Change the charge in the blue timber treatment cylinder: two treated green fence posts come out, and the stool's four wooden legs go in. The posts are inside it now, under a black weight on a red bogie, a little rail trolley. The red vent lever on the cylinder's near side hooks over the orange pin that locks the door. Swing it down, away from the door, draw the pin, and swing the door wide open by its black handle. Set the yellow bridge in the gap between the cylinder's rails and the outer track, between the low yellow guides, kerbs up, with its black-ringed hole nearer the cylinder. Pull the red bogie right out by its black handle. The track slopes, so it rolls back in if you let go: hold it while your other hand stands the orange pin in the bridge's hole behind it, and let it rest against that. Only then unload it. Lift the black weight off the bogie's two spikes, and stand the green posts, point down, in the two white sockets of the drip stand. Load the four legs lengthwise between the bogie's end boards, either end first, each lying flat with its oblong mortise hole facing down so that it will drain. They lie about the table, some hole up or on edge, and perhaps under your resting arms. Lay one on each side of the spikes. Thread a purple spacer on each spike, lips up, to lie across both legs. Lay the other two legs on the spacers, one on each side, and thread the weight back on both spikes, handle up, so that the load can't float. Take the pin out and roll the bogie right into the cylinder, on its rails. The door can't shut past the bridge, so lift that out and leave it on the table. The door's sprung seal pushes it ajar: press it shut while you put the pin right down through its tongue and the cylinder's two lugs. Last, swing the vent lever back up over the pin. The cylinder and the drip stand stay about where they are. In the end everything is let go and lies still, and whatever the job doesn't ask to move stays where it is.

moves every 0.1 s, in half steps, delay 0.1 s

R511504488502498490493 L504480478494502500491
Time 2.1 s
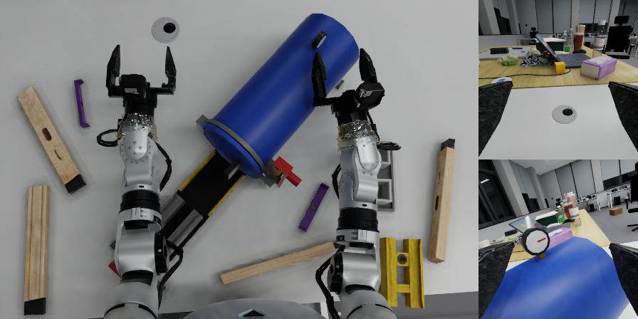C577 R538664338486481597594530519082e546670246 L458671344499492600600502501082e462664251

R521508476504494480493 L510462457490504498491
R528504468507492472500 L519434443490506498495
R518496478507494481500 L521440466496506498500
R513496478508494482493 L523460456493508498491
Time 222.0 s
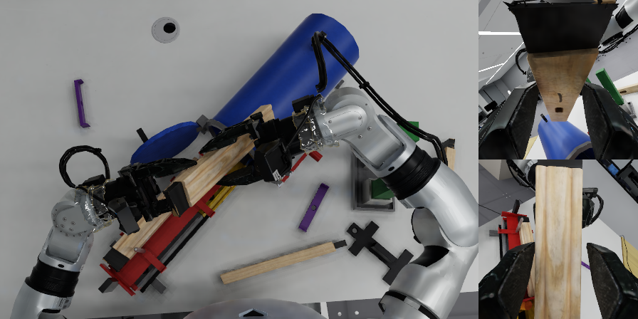C577 R490638279408527473462447576036e564632263 L489633277593471523536557426035e431655226

R501504504500502500485
R501504504500502500485
R501504504500502500485
R500504503
R500504503
R501504502
R501504502
R500504503
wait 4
L500500500500500500516
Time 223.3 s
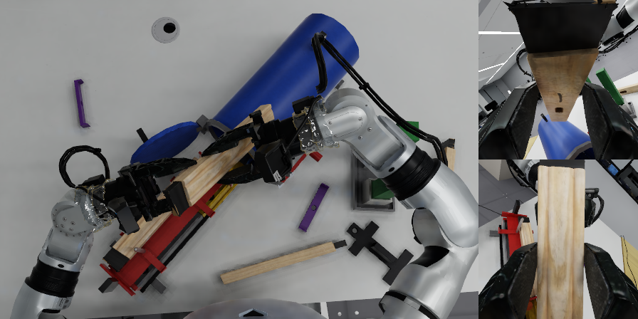C577 R490638279407526473463447576036e564632263 L489633277593471523536557426035e431655226

L500500500500500500516
L498500501499498498511
hold
hold
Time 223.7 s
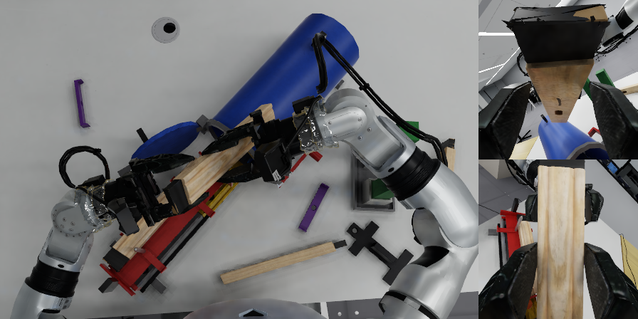C577 R490639279407527474463447576036e564632263 L489633277593471523536557426049e431655226

hold
hold
L472508495
L444518488
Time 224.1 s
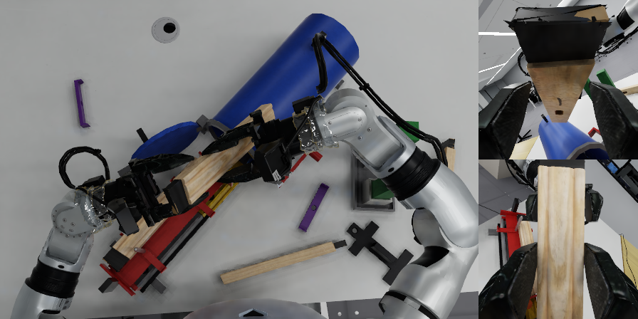C577 R490639279407527474463447576036e564632263 L488634277593471523536556426049e430655224

L433518487
L448516498496494501500
L463520506487488503500
L485526516477478507500
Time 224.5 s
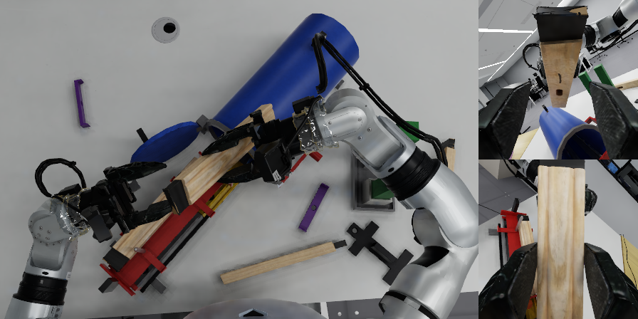C577 R490639279407527474463447576036e564632263 L479638276592472527538553425049e429653220

L501526526470472508500
R487504482500496484490 L513526526467472511500
R472510466499494469490 L512526529465472509500
R462520454499492456490 L504528529465472509500
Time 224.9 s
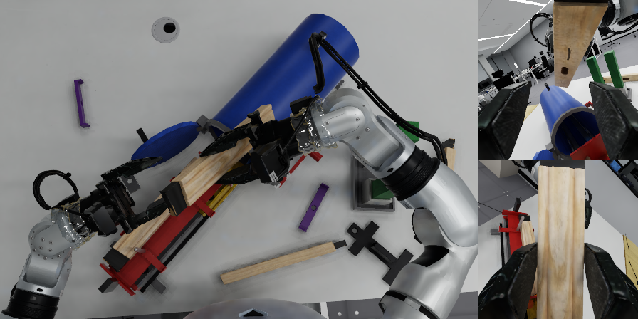C577 R488638277410534472457449575036e562629264 L479642281586483548550539423049e427648215

R461532452496492453490 L497530530465472509500
R462544454496494453490 L485530529465470509500
R464552457496494453490 L478528527464470508500
R467560460497496454490 L469526525464470508500
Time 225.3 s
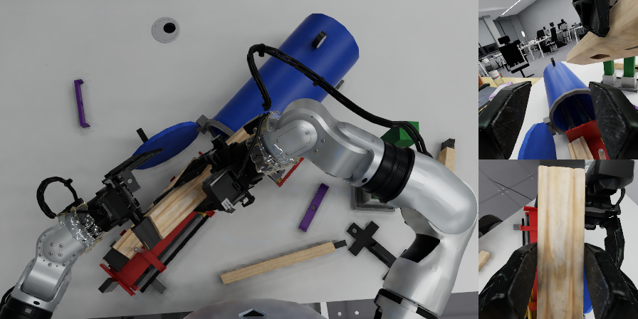C577 R481643267425557466440464572036e555622268 L477647286577500564562525426049e425642214

R470566463499496456490 L462524526467472508500
R480550477499500469490 L471516518477480504500
R481552482500500470490 L465514518480480504500
R478558482502500469490 L458518516477478504500
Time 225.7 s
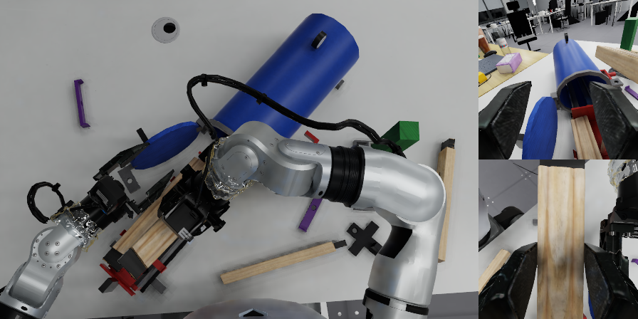C577 R476652260441571462431479570036e544619270 L472651289567514573571515432049e424635213

R477558480503498470490 L458516516478480506500e499480498
R481560487502500472490 L455514518480480504500
R481560490502500475490 L452514518480480504500
R482556492503500476490 L452516515480482504500
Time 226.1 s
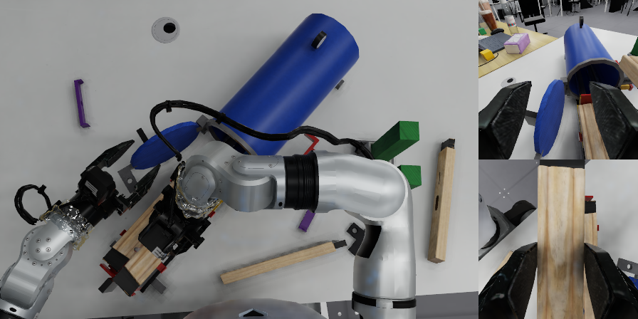C577 R472662254456580458425493566036e534619271 L465655292558526577578508438049e423631212

R487546498505502482490 L461510513486486505500
R494538505506502489490 L462510512487486506500
R498534510506502495490 L464510510487486506500
R499530511 L464508510488488505500
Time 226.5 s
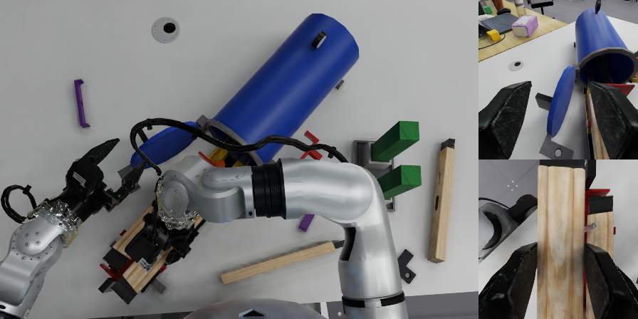C577 R471669252463583459425499566036e528621270 L459657293552535578583504444049e423629213

R498526510 L470506511491490502500
R498522510 L473506508491492502500
R499520508 L475506508493492504500
R499520508 L477504507493492504500
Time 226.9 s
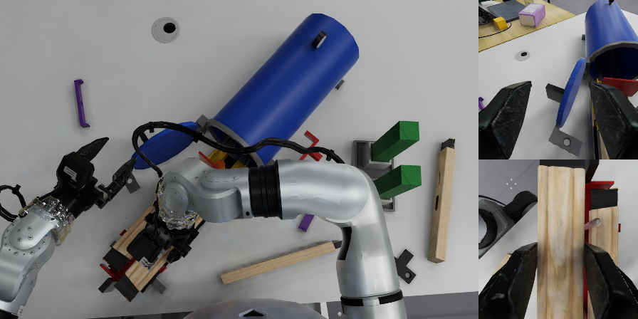C577 R470672253463584459425499566036e528623270 L456658294548539579585502447049e423627214

R500520506 L475504508494492502500
R500516506 L480502507497494503500
R500510506 L486502505
R500506506 L490502504
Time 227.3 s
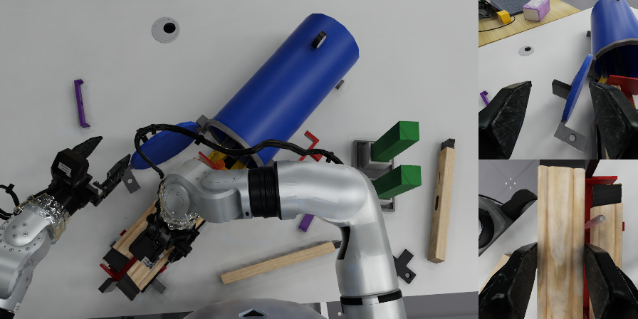C577 R470674253463584460425499566036e528625271 L454659295545542579586501450049e423626214

R500506506 L491500502
R500506506 L491500502
R500504506 L491500502
R500504506 L491498502
R500504506 L491500502
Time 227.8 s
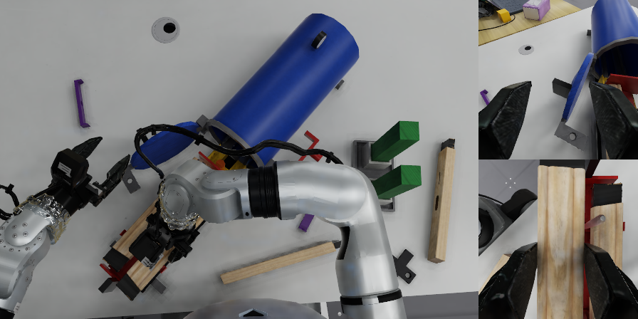C577 R470674253463584460425499566036e528625271 L453659295545542579586501450049e423626214

R500504506 L493500504
R500504506 L493500504
R500504506 L493500504
R500502503 L493498504
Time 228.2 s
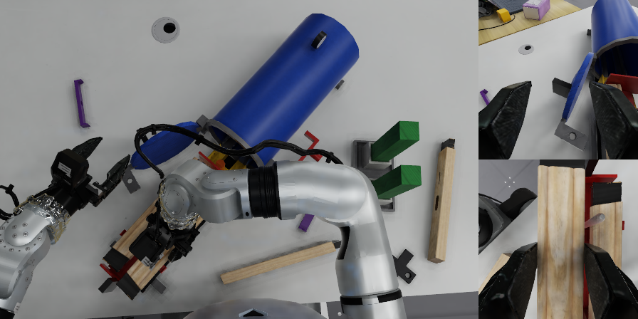C577 R470675253463584460425498566036e528625271 L453659295545542579586501450049e423626214

L493498504
L493498504
L493498504
L493498504
L493498504
L493498504
L494498502
L496498501
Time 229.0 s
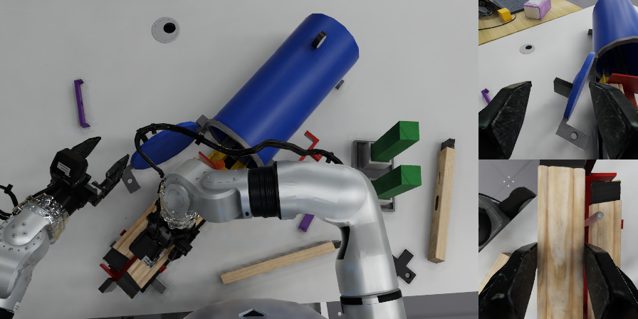C577 R470675253463584461425498566036e528625271 L453659295545542579587502450049e423626214

hold
hold
hold
hold
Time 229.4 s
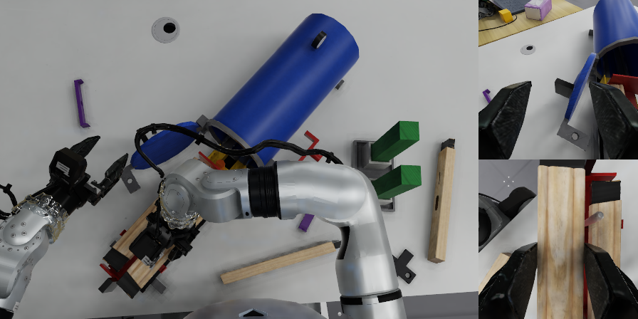C577 R470675254463584461425498566036e528625271 L453659295544542579587502450049e423626214

hold
hold
R495502504
R491504508501502502490
R489504509501502504490
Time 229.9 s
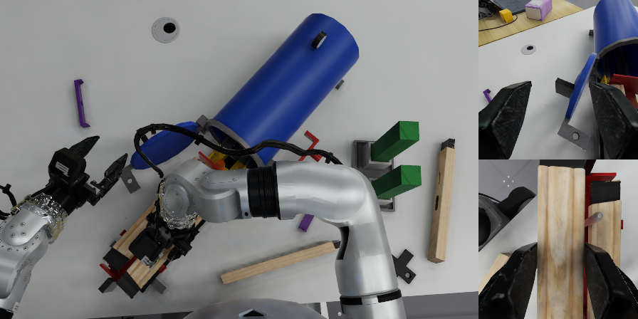C577 R470675254462584461425497567036e528625270 L452659295544542579587502451049e423626214

R494508505
R495512504
R497516503
R498516501
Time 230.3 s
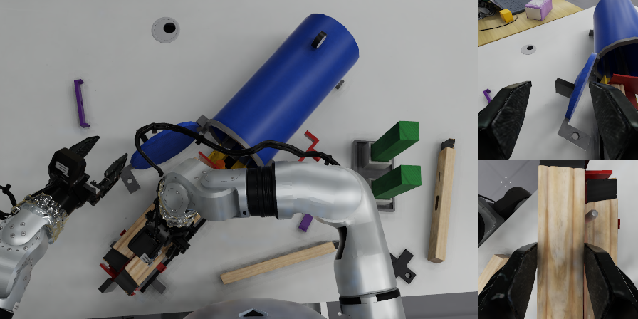C577 R469677254461584461426497567036e527627270 L452659295544542579587502451049e423626214

R498516501
R498512501
R498512501
R498514501
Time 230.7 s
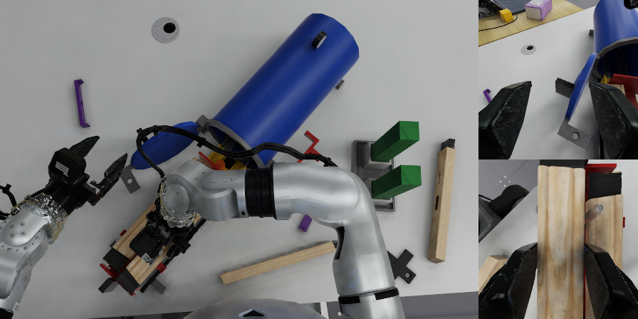C577 R469680255461584461426496567036e527628270 L452659295544542579587502451049e423626214

R500516500
R500512500
R500512500
R497514500
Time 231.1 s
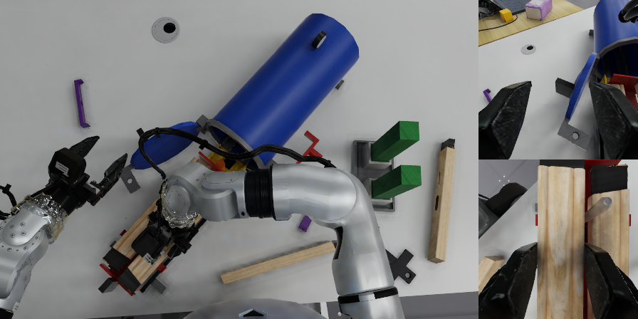C577 R469682255461584461426496567036e527630270 L452659295544542579587502451049e423626214

R497516500
R498510501
R500510500
R499512498
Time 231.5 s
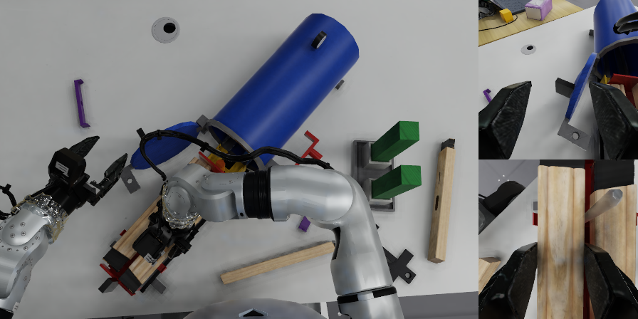C577 R469685255461584461426496567036e526632270 L452659295544542579587502451049e423626214

R499514498
R500514500
R502512499
R502508499
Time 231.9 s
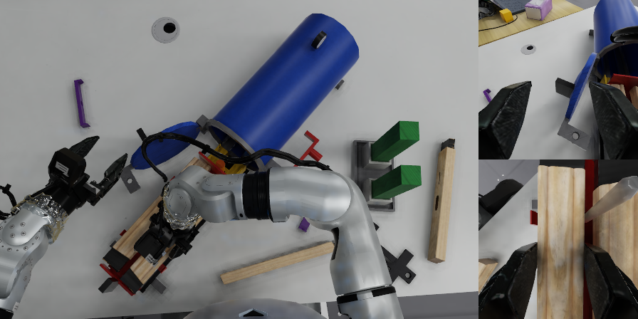C577 R469687254461584462426496567036e526633270 L452659295544542579587502451049e423626214

hold
hold
hold
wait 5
R500502500502500499514
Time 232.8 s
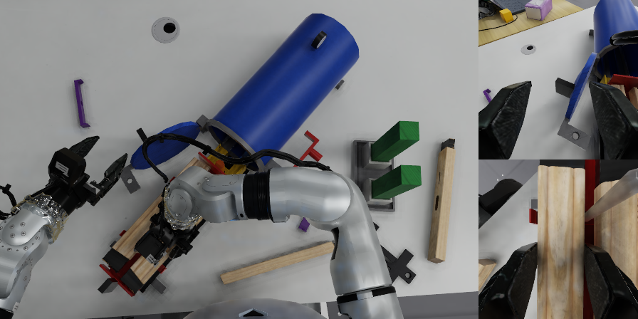C577 R469687254461583461426496567036e526633270 L452659295544542579587502451049e423626214

R502502499502500499507
hold
R499496498
R498496501
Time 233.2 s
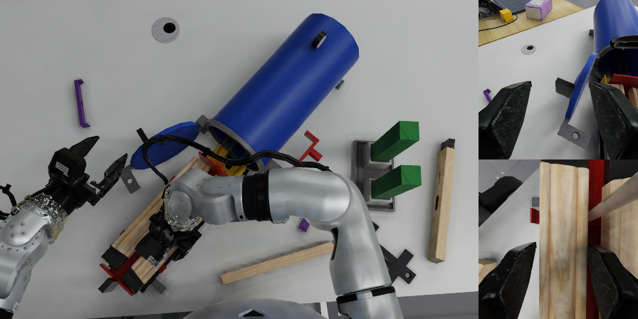C577 R469688254462584462426496567042e527632270 L452659295544542579587502451049e423626214

R498496501
R498494501
R504466507 L476512506501488504500
R509438513 L448524511505478509500
R508426512 L438528512506474510500
R510438505496506501500 L434532513506472510500
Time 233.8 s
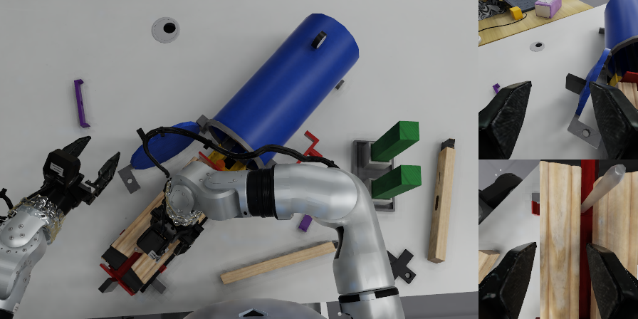C577 R471681257462585464426495567042e529629271 L446662296535542584591506459049e423628213

R517448507494514500500 L431532515505470509500
R515460505496514501500 L441530512504474507500
R519478507497522500494 L440536510500472506493
R525492510499530498494 L435540514498466504493
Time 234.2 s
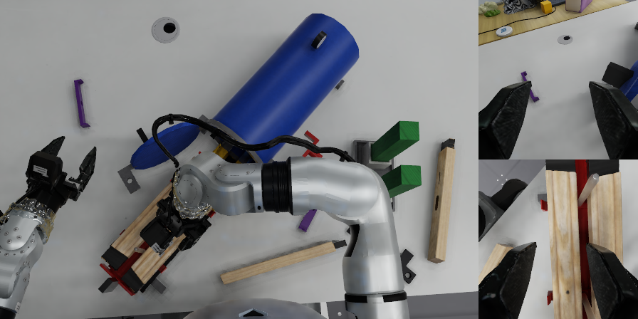C577 R474676259460585467432497574040e533625271 L435667299518541589596510476047e423632213

R522496510497528497500 L447534512498472504500
R528502507497530497500 L450544510491470502500
R536506514499536496500 L444550512489466499500
R551512519499544493492 L446558518485462495494
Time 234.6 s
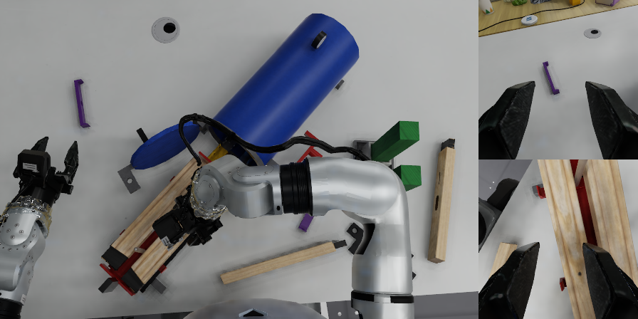C577 R480678261456587476449499586037e539626271 L425673303500542591599510495043e424638216

R554514516499544493492 L454566517479462494494
R560518514498544494493 L473570518472464490495
R564518513499544496500 L486572518468468488500
R567522510500542494494 L503572516463474488500
